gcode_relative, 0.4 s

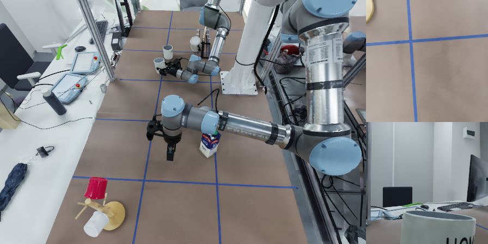R 606 -83 91, 86 -51 -3, -51 -86 0, 81. L 446 732 252, 4 3 -100, -7 -100 -4, 88. Camera 384 1125 1028, 2 -58 -81, -100 -4 0

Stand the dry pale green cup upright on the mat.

T1 G91 G1 X0.2 Y-1.1 Z-0.3 A-0.1 B0.0 C0.1 S41.1
